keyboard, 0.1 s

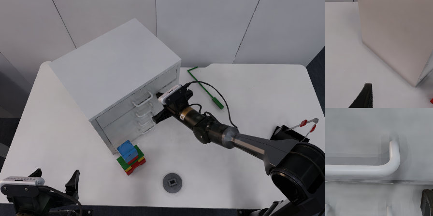R -12 650 403, -62 34 71, 75 0 66, 0. L -289 599 122, 4 51 86, 100 -1 -3, 99. Camera 892, -1 88 48, 100 1 0

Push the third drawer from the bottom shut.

R> d3 f1 s4
